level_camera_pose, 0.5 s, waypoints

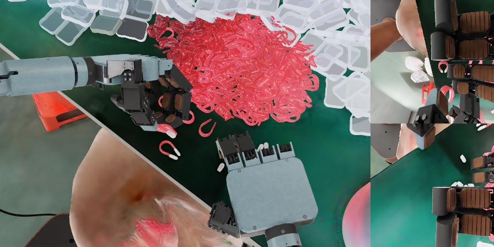R 86 734 149, -4 100 -8, -23 -9 -97, 85, tips -74 -61 116, -97 -157 118, -75 -173 114, -14 -82 62, 5 -92 53. L -29 689 238, 14 51 -85, 56 67 49, 16, tips -67 82 99, -72 115 108, -45 112 101, -12 82 61, 8 92 52. Camera 756, 1 94 33, 100 -1 0
R521684287496600492477491403085t500500500i500500500m500500500r500500500l500500500 L493672310514551415556567549016t500500500i500500500m500500500r500500500l500500500

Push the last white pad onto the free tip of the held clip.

R521685287496600492477491403087t500499500r500500499 L493672310513551415556567549015t499500500i500501500m500499500l500500501
